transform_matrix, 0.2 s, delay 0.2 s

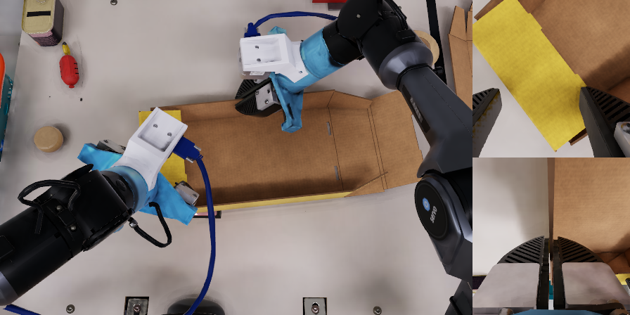R 394 -38 203, -10 62 -77, -99 -11 4, 2. L 266 96 231, 36 -7 -93, -51 -85 -13, 76. Camera 122 -29 834, 27 1 -96, 0 -100 -1
right matrix: 0.060 -0.994 -0.096 0.394 -0.773 -0.107 0.625 -0.038 -0.631 0.037 -0.775 0.203; gripper: 0.002
left matrix: 0.779 -0.515 0.358 0.266 -0.527 -0.847 -0.070 0.096 0.340 -0.134 -0.931 0.231; gripper: 0.076

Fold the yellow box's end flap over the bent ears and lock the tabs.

right matrix: 0.057 -0.996 -0.072 0.400 -0.779 -0.090 0.621 -0.040 -0.625 0.020 -0.780 0.203; gripper: 0.000
left matrix: 0.927 -0.250 0.280 0.256 -0.255 -0.967 -0.019 0.118 0.276 -0.054 -0.960 0.226; gripper: 0.077
